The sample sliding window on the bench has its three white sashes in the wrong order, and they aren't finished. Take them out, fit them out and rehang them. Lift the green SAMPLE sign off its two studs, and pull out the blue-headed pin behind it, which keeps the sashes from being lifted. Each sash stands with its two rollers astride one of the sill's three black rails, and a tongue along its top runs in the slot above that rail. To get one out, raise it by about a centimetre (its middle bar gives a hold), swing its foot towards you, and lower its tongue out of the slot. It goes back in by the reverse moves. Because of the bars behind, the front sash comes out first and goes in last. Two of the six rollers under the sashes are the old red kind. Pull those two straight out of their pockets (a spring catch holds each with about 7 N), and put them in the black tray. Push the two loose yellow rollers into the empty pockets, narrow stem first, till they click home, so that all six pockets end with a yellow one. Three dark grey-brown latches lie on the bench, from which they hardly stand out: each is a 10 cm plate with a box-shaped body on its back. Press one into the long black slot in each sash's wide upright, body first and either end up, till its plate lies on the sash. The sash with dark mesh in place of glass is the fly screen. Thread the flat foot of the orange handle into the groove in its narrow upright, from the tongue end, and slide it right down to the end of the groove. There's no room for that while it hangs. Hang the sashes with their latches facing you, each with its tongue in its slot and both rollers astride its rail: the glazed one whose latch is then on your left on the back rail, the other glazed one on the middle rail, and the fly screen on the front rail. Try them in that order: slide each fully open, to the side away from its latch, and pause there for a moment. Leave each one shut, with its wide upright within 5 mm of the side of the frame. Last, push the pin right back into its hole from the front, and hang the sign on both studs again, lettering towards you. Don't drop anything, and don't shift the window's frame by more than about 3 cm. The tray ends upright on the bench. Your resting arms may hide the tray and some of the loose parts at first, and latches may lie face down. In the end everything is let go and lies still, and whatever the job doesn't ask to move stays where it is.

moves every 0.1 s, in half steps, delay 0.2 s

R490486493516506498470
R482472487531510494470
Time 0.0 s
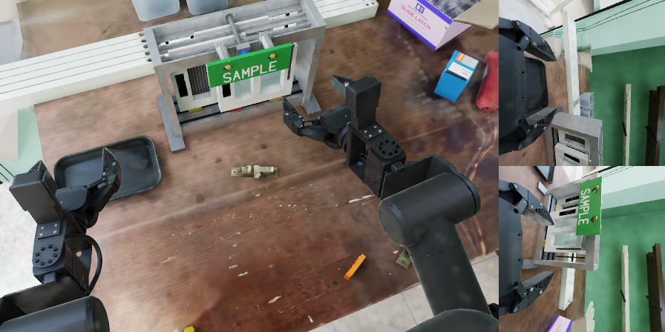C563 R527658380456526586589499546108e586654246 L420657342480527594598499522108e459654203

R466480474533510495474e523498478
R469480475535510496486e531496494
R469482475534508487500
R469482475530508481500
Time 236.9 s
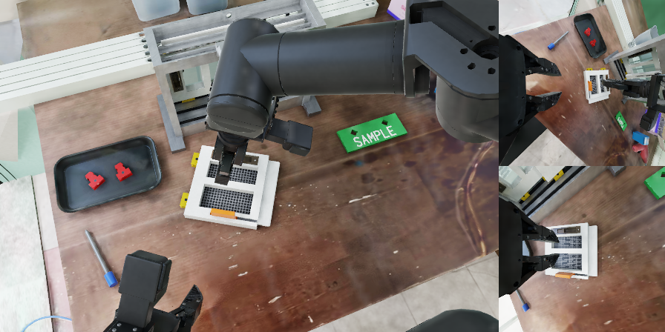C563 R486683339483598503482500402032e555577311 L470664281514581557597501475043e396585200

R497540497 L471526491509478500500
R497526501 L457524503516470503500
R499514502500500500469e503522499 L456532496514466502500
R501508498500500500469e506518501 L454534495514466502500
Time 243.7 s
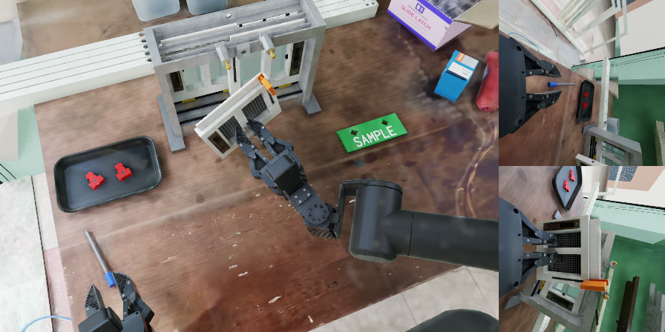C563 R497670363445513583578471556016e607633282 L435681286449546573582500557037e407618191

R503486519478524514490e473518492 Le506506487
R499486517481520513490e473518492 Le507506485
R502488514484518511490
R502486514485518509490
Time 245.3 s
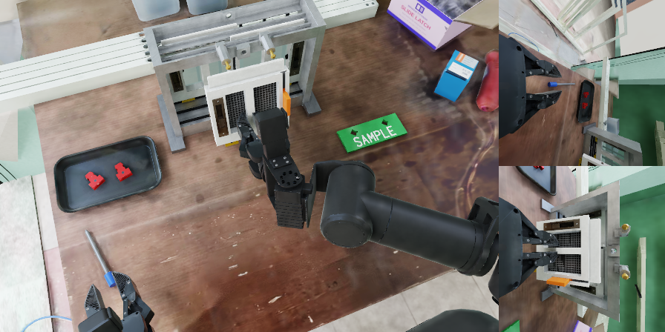C563 R500671369472539588595500530016e596639281 L435681286449546573582500557037e408619189

hold
hold
R491498529
R485496553
R488492547502500501490
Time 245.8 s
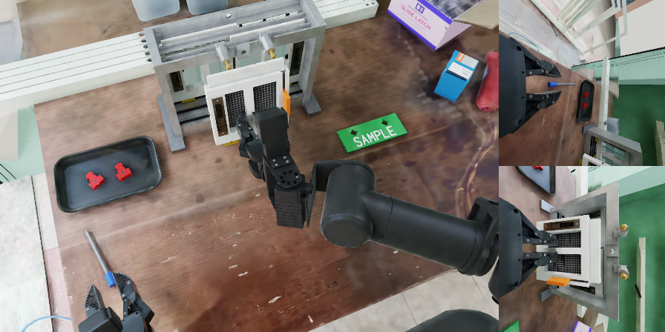C563 R500671370472538588595500530016e596639281 L435681286449546573582500557037e408619189

R493482525
R495478511
R497468507
R497466507
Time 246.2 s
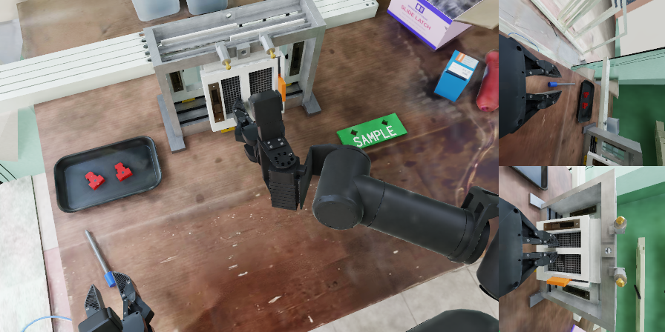C563 R498669377472538588595500530016e592637285 L435681286449546573582500557037e408619189

R498480510506500501490
R498492514512500503490
R497506512514500504490
R495508506514500504490
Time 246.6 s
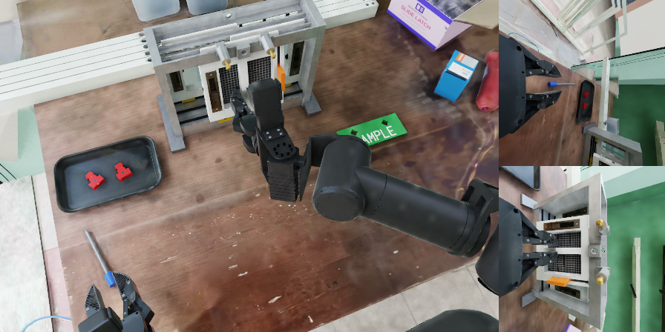C563 R497663379472536589595500530016e592636286 L435681286449546573582500557037e408619189

R495508506512500503490
R494508508512498503490
R494508508512498503490
R496510509514500504490
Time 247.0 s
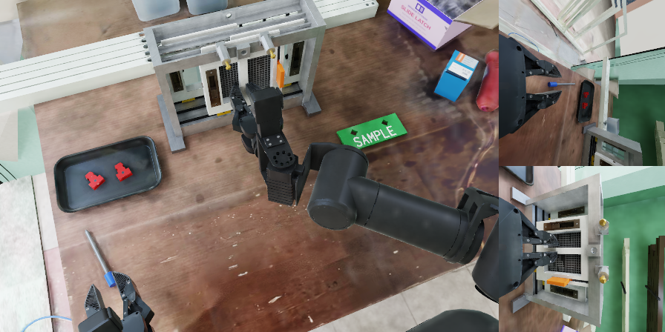C563 R497663382471524592595500530016e591638284 L435681286449546573582500557037e408619189

R497510503507500503490e486512487
R498510499
R501504498
R500502500
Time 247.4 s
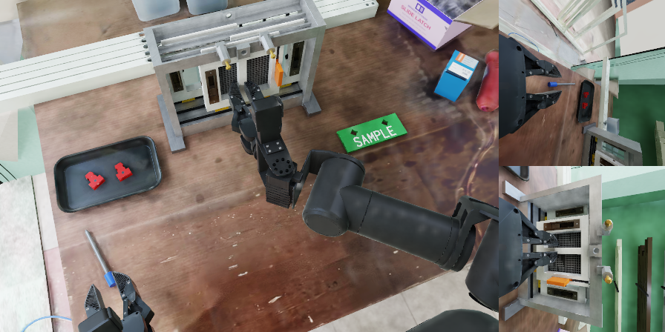C563 R496664384470517594595500530016e589640283 L435681286449546573582500557037e408619189

R499504497
hold
hold
hold
hold
